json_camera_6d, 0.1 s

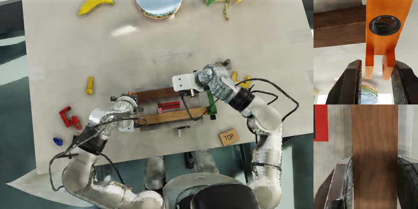R 98 -53 768, -42 20 88, -15 -98 15, 30. L -87 -24 715, 6 -35 94, -100 -7 4, 20. Camera 833, 0 -16 -99
{"right": {"position": [0.098, -0.053, 0.768], "rotation": [-0.894, 0.072, -0.442, -0.152, -0.977, 0.149], "gripper": 0.030}, "left": {"position": [-0.087, -0.024, 0.715], "rotation": [-0.051, 0.935, 0.350, -0.997, -0.069, 0.040], "gripper": 0.020}}

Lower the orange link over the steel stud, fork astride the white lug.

{"right": {"position": [0.098, -0.053, 0.768], "rotation": [-0.894, 0.072, -0.442, -0.152, -0.977, 0.148], "gripper": 0.000}, "left": {"position": [-0.088, -0.022, 0.721], "rotation": [-0.045, 0.955, 0.293, -0.997, -0.059, 0.040], "gripper": 0.000}}
